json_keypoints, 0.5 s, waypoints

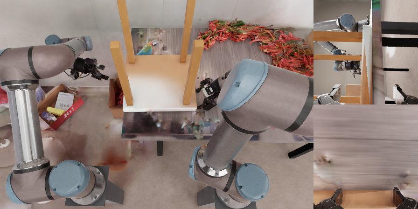R 409 -177 15, -2 56 -83, -100 -3 0, 88. L 560 293 18, -34 -94 0, 0 0 -100, 88. Camera -109 -3 984, 45 2 -89, 2 -100 -1
{"right": {"points": [410.9, -244.3, 114.8, 462.7, -175.4, 15.4, 355.2, -178.9, 15.1]}, "left": {"points": [600.4, 405.9, 17.8, 559.7, 292.9, -35.6, 559.5, 293.3, 71.9]}}

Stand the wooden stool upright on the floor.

{"right": {"points": [389.0, -208.4, 114.4, 446.2, -143.3, 15.5, 338.8, -138.3, 15.1]}, "left": {"points": [600.3, 405.9, 17.5, 559.6, 292.8, -35.9, 559.5, 293.3, 71.7]}}
